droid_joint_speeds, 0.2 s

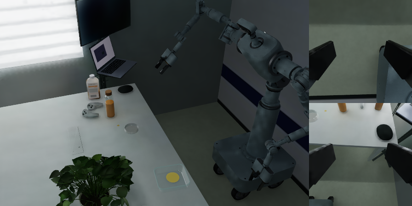R joints 66 19 -42 -110 56 42 53, 666 -549 249, 67 -1 -75, 4 -100 5, 88. L joints -87 -90 103 -100 15 45 -17, 305 389 -253, 23 -1 -97, -1 -100 1, 88. Base. Head 0 39. Camera 1443 1430 1373, -29 -77 -56, -94 35 0

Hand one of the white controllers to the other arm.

[-0.29, 0.64, 0.50, 0.04, 0.06, 0.18, 0.49, 0.00, 0.00, 0.00, 0.00, 0.00, 0.00, 0.00, 0.00, 0.01, 0.000, 0.000, 0.01, 0.00, 0.00]
